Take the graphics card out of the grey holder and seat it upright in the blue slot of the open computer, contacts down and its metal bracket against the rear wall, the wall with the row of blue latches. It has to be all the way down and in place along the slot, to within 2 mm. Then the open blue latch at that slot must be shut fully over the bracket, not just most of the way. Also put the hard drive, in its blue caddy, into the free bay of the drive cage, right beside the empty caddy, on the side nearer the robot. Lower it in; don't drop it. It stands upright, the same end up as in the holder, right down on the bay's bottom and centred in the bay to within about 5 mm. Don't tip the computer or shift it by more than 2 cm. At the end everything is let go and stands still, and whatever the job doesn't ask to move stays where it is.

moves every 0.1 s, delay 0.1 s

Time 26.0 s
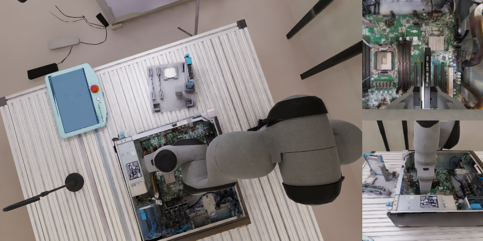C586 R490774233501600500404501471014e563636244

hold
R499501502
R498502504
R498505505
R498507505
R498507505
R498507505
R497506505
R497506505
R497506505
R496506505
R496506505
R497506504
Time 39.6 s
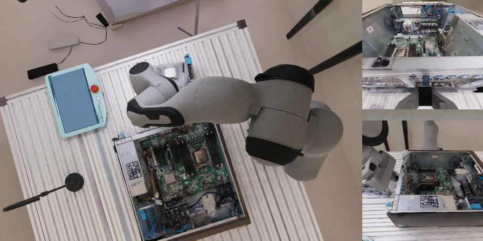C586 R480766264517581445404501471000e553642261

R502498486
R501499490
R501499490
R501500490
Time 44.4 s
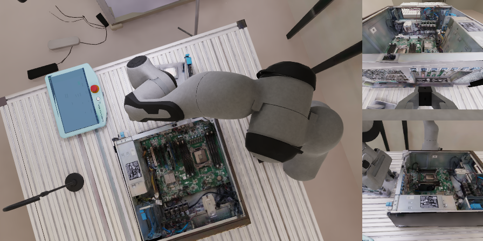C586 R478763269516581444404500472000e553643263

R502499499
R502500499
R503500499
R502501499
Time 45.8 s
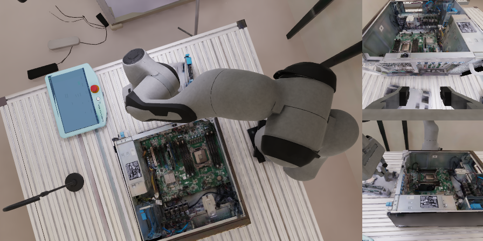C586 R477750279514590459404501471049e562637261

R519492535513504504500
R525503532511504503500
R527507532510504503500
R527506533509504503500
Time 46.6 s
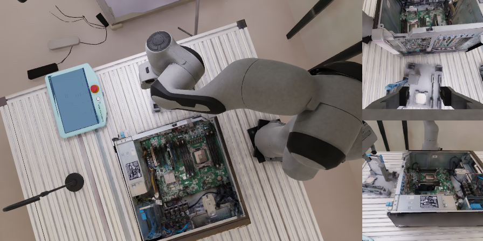C586 R491746302506598481402501478049e575631260

R529501534509504504500
R528501532509504503500
R520501524506503503500
R517501520505503502500
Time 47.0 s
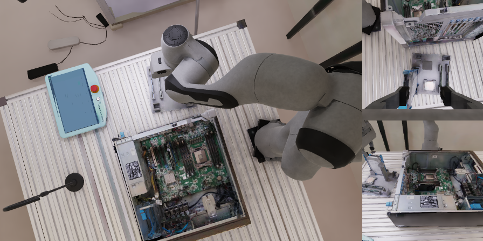C586 R499747312502599490402501482049e580630261

R514501518505502502500
R512501518505502502500
R511501516505502502500
R510500514504502502500
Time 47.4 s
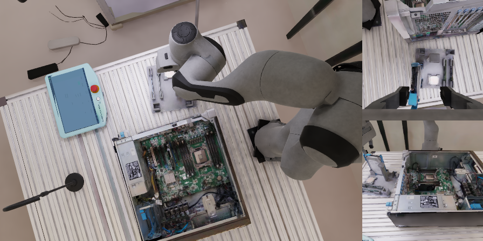C586 R504747317501600494401500483049e582630261

R509500512503502502500
R508499511503502501500
R508499511503501501500
R507500511503501501500
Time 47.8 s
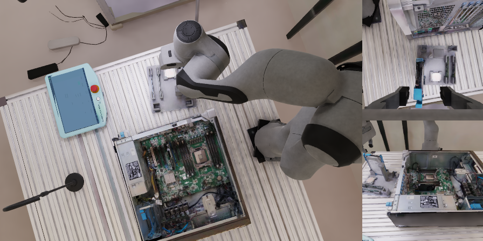C586 R506748320500600497401500485049e583629261

R506500510503501502500
R505500508
R503500506
R502499505
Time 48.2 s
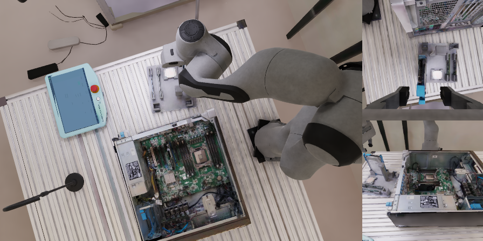C586 R507748321500600499401499485049e583629261

R502499504
R502499504
R502499504
R501500503
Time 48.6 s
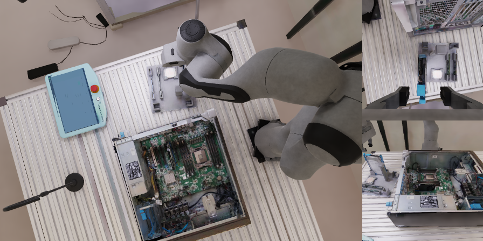C586 R508748322499600499401499485049e584629261

R501500502
hold
hold
R498500499
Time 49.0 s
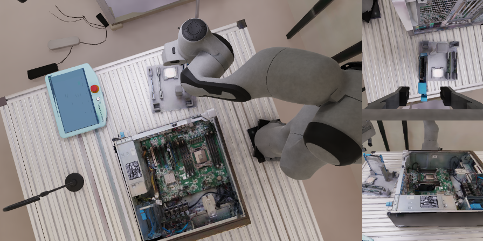C586 R508748323499600500401499486049e584629261

R498500499
hold
hold
hold
hold
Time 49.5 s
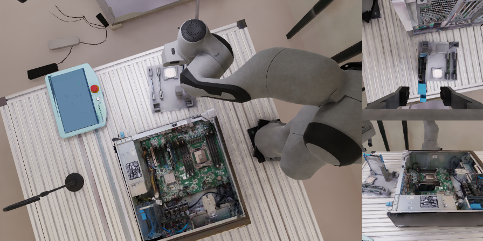C586 R508748322499600500401499486049e584629261

R500511497500501500500
R500520493
R501523492
R500527493
R498527497
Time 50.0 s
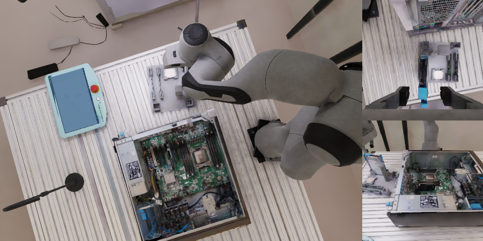C586 R509750321498600501401498485049e583629261

R496526499499502499500
R495523501498503499500
R494521501498503499500
R494519501498502499500
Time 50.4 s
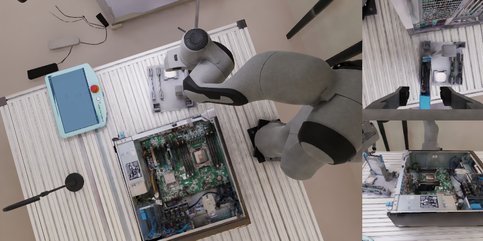C586 R510755320499600501401499485049e581630262

R493519501
R493519501
R492520500
R493518500
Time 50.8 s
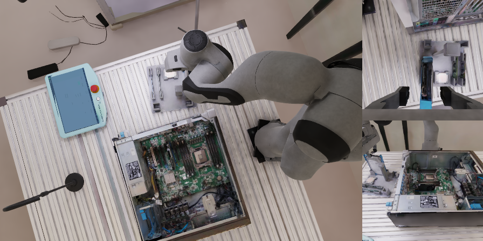C586 R510758320499600501401499486049e579631263

R493516500
R493513501
R493511501
R493510501
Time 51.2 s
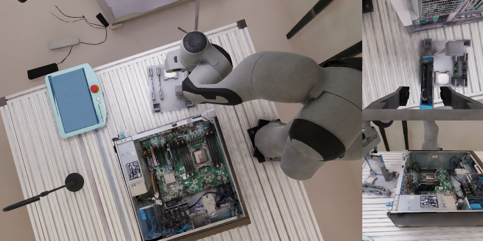C586 R510759320500600501401500486049e577631263

R493509501
R493509501
R494507503
R496504503
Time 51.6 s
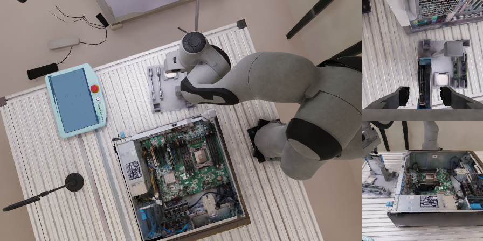C586 R509761319499600500401499487049e576632264

R499501503
R501499503
R502497501
R502497500
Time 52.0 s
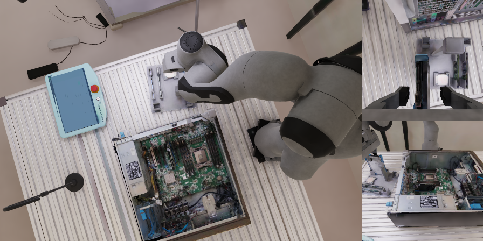C586 R508762320500600500401500487049e573633265

R501497498
R501497498
R501497498
R501497498
R501497498
R501497498
R502497498
R502497498
R502498498
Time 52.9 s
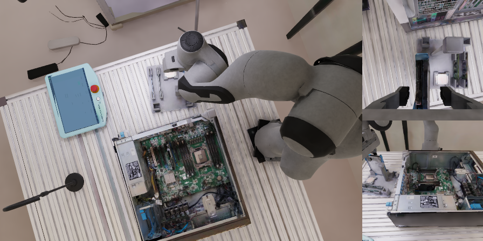C586 R508762320499600500401499487049e574633265

R502499498
R503500498
R503501498
R502500498
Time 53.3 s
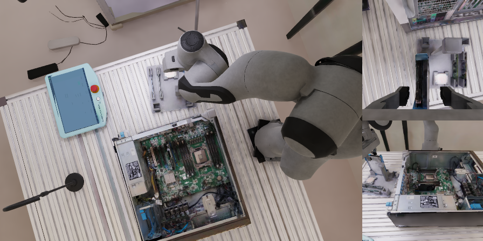C586 R508762320499600500401499487049e574632265

hold
hold
hold
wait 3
R500501501500501500460
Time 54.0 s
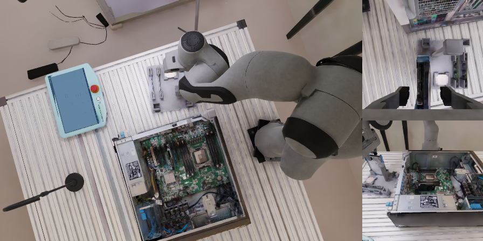C586 R508762320499600499401499487049e575632265

R500501501500501500460
R500501501500501500467
R500501501500501500476
R500501501500501500476
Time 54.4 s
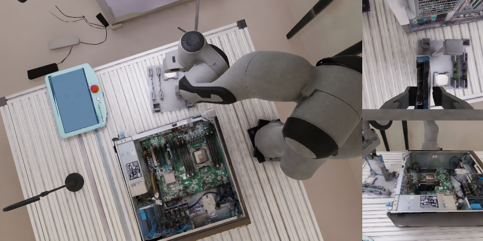C586 R508762320499600499401499487025e575632265

R500501501500501500476
R500493501
R500486501
R500472501
R499459501
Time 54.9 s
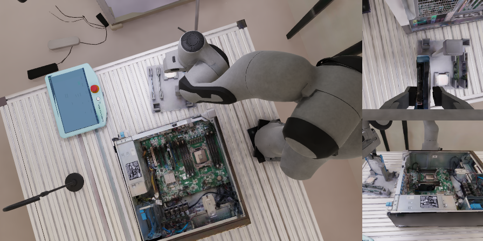C586 R508761319500600499401500488025e576632264

R498444503
R499435504
R499424505503499501490
R500416505503499501490
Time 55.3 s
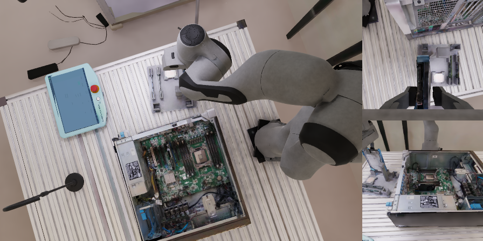C586 R508749319500600497401499488025e584629261

R500412503503499501490
R500410500503499501490
R495421482504499500490
R490433464504499500490
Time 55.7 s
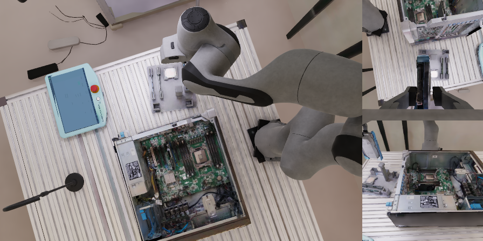C586 R508726318499600496401498488025e597627255

R486457453503498499490
R484475450503497499490
R485488453502497499490
R490495467502497499490
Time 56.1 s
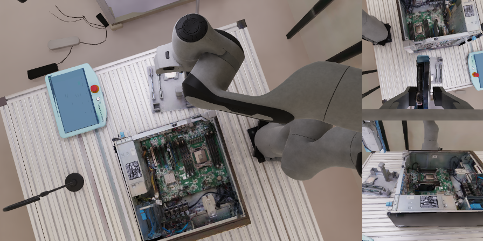C586 R505713304499600496401499487025e606627250

R491496467
R491494465501498500490
R489492458
R491490463
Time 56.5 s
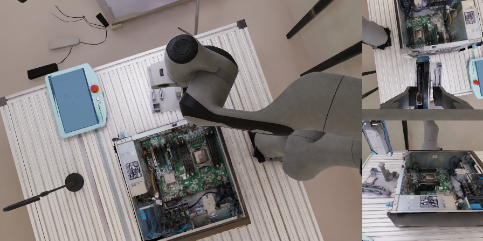C586 R502714293502600497401501484025e606627249

R490490461499499502490
R491490459
R489490455499499502490
R491491463
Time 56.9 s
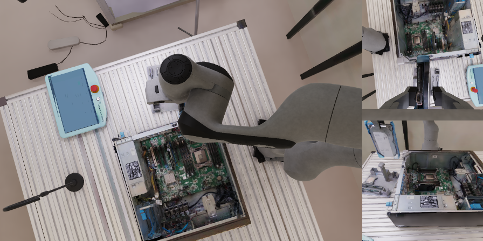C586 R499714281502600496401501483025e607627248

R491491461499499502490
R490491459
R489491455499499502490
R491491463
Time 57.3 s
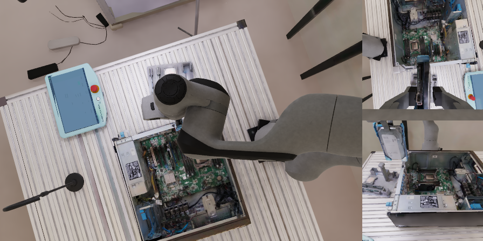C586 R496714269502600495402501482025e607627247

R490491461499498502490
R489491460
R487491456
R488491463499499501490
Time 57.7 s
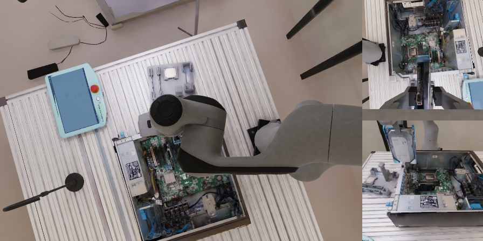C586 R494714258503600494402501480025e607627246

R485491461
R483491460
R480491455499499501490
R481492462
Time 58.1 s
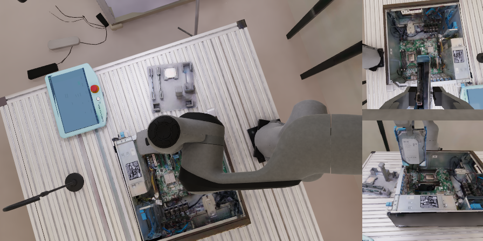C586 R493713246503600493402501479025e607627246

R479494460498498501490
R477495459
R475496454
R476496461498499500490
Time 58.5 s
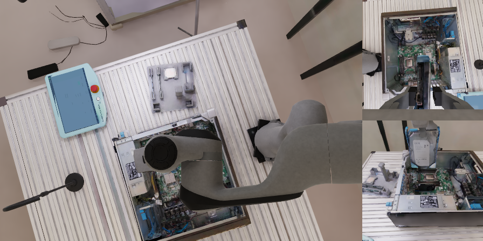C586 R492712235502600493403501478025e605627245

R475496458
R474496457497499500490
R474496452
R476496459
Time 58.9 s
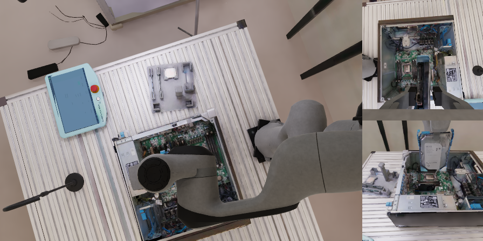C586 R489712223503600492403501477025e601627244

R476497457498499501490
R476497455
R474496450497499501490
R476496457497499501490
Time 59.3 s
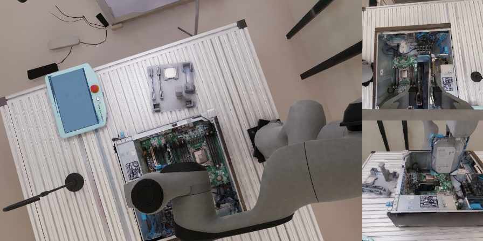C586 R486712212504600491403502475025e596627243

R475497455497499501490
R475497454497499501490
R474497449497499501490
R476497457497499501490
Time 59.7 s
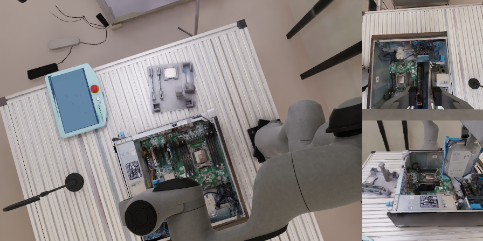C586 R483712200505599490403502474025e590627242

R476497455497498501490
R475498453497498501490
R474497450497498501490
R477498459
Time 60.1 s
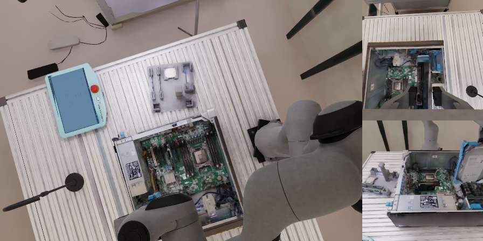C586 R481712188505599488404502472025e584629240

R478499464
R479501468
R481500477
R481504479
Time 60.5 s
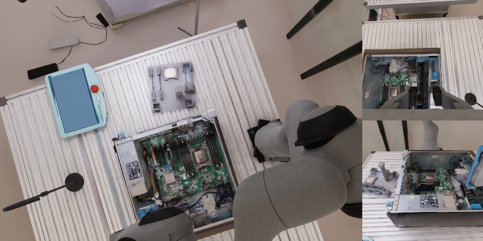C586 R478713179507599486404502471025e578630239

R482507481
R482509482501500503490
R484510485501500503490
R485509488501500503490
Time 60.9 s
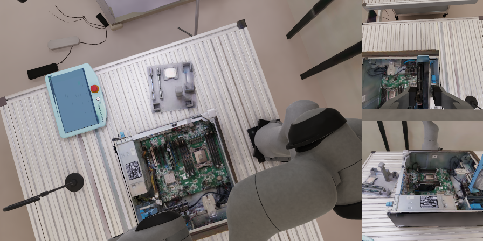C586 R477715175507599485404503472025e575631238

R486508491501500503490
R486507492501500503490
R487507493501499504490
R487508493501499504490
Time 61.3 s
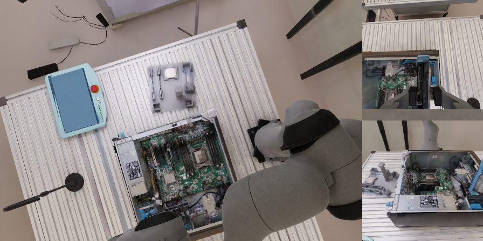C586 R476718174508599485404503472025e573632237

R488505493501499504490
R490504493501499504490
R490502494501499504490
R491500494501499504490
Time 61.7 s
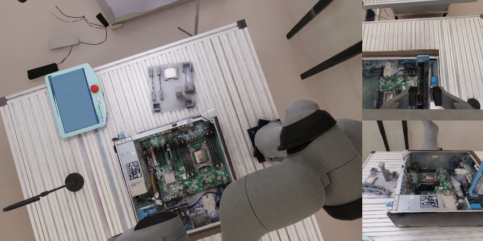C586 R476720174507599485404503472025e572632237

R491500494502499503490
R491500494502499503490
R492500494
R493500495
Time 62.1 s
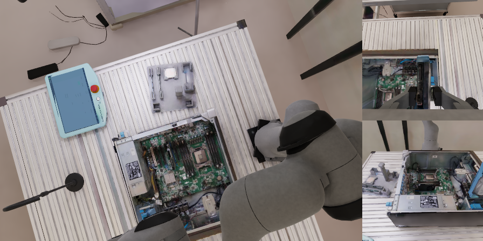C586 R475720173506599486404502471025e572632237

R494499497
R495499499
R497499500
hold
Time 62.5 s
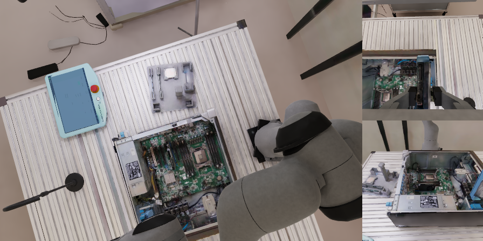C586 R473720172505599487404500471025e570633236

hold
R502499502
R502499502
R502499502
R502499502
R502499502
R502499502
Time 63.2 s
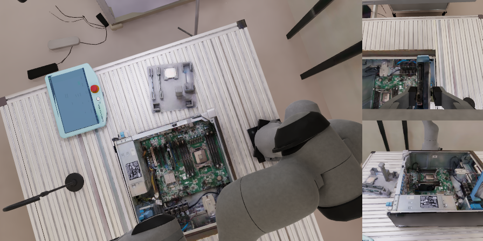C586 R473720172505599486404501471025e570633236

R501499502
R501499501
R501499501
R501499501
R501499501
R501499501
R501502501
R501505501
R501505501
R501508501
R502511501
R501512500
R498511501
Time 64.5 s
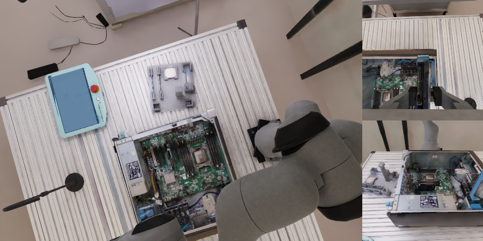C586 R474721172506599487404502471025e570633236

R495510501
R492509502
R491509502
R491509503
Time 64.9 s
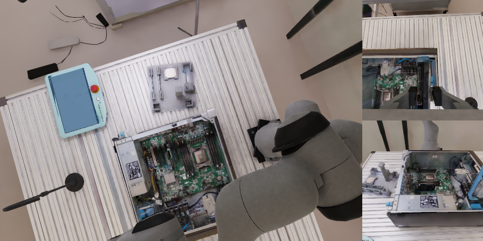C586 R474721173506599488404502471025e570633236

R491509504
R492512503
R493514502
R494516500
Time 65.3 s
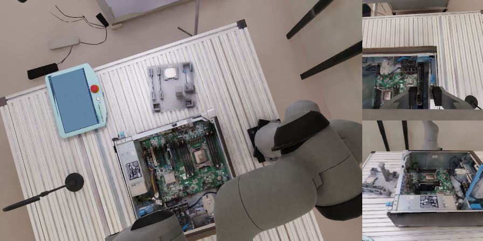C586 R473722175506599488404502472025e569633237

R495518498499498502490
R496519498
R498521496501498502490
R500523495
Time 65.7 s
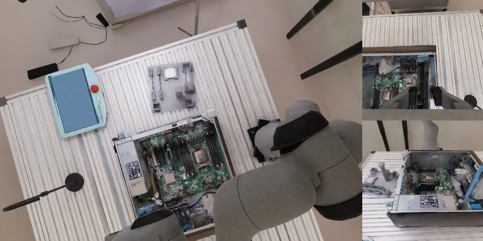C586 R472723175505599488404501472025e569633237

R501524493502499501490
R502526492502499501490
R502527491503500501490
R502528491
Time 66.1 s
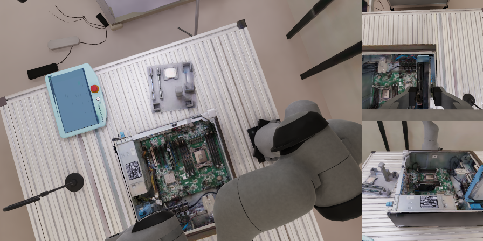C586 R472723175503600491404500471025e569633236

R502530490502499501490
R503532490502499500490
R503532490502499500490
R503534490502499500490
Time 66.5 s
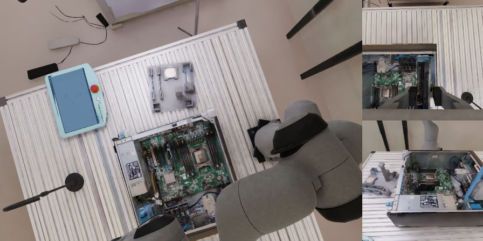C586 R473723174501600495404499472025e569634236

R503536490502499499490
R503536490502500499490
R503539490
R503541490502499498490
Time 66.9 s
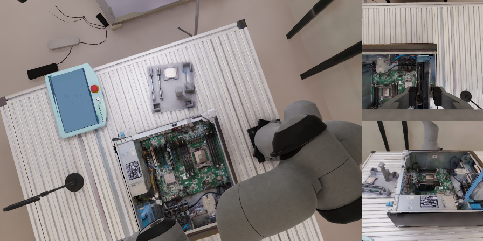C586 R473724172499600498404498472025e569634235

R503542491
R500500500500500500490
R500500500
hold
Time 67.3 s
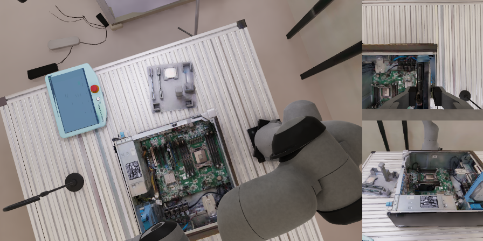C586 R474724171498600500404498471025e569634234

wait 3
R501494499
R501489500498500499490
R501486501491499495490
R502486503484499492490
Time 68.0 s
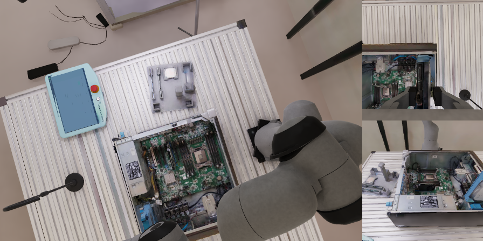C586 R474723171498600499404498472025e569634235

R502489504486498494490
R501493504491498497490
R503497501496498499490
R506499497497497499490
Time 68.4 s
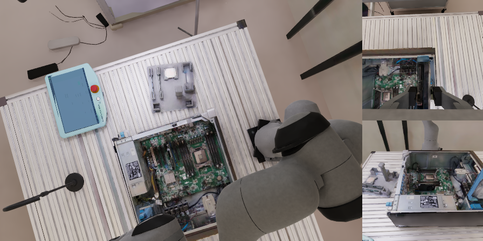C586 R473720173504599488404500473025e570633236

R506499496497497499490
R506499497497497499490
R505500499
R504500501
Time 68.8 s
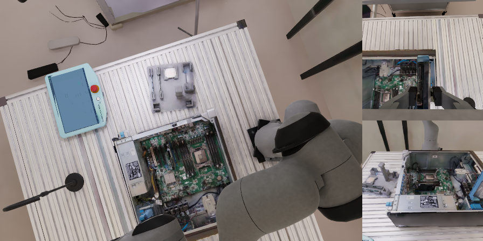C586 R473720172505599487404501471025e570633236

R503500502
R501500502
hold
hold
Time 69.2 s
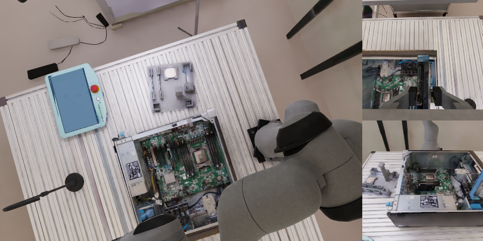C586 R474720172505599486405501470025e571633236

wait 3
R499503499
R498506499
R498507499
R497509499
R496511498
